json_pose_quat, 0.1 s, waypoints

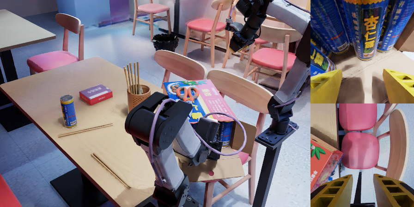R 274 -356 263, 44 -2 -90, -2 -100 1, 30. L 102 28 56, 43 -74 -51, -87 -49 -3, 60. Camera -406 728 729, 64 -58 -51, -67 -74 0
{"right": {"position": [0.274, -0.356, 0.263], "rotation": [0.006, 0.975, -0.008, 0.224], "gripper": 0.030}, "left": {"position": [0.102, 0.028, 0.056], "rotation": [0.240, 0.747, -0.444, 0.434], "gripper": 0.060}}

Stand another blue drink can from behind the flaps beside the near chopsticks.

{"right": {"position": [0.273, -0.356, 0.263], "rotation": [0.004, 0.975, -0.005, 0.222]}, "left": {"position": [0.115, -0.005, 0.072], "rotation": [0.263, 0.734, -0.433, 0.452], "gripper": 0.058}}
